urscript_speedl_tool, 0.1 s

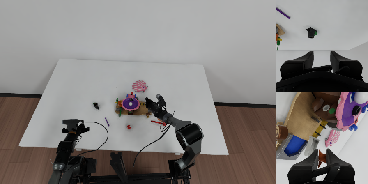R 98 937 552, -25 66 71, -54 -70 47, 14. L -333 877 375, -7 58 81, -100 -2 -7, 33. Camera 1053, 2 82 57, 100 -3 0

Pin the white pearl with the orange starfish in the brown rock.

speedl(in_tool([0.205, 0.022, -0.152, -0.69, 0.03, -0.24]), a=5) # right
rq_move(233) # right
speedl(in_tool([0.000, 0.000, 0.000, 0.00, 0.00, 0.00]), a=5) # left
rq_move(171) # left
